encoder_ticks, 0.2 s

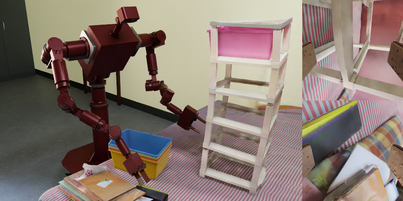R joints -12 79 26 -46 0 28 -17, 600 -233 127, 71 10 -70, 70 -16 69, 74. L joints 29 98 -51 -68 -124 -59 14, 552 272 256, 88 28 -39, 37 12 92, 74. Camera 1510 -999 1000, -70 63 -34, 67 75 0
1909,2951,2347,1528,2052,2365,1855,74,2373,3161,1466,1279,640,1380,2202,74

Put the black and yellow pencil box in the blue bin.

1909,2954,2349,1539,2053,2356,1855,74,2373,3161,1466,1279,640,1380,2202,74
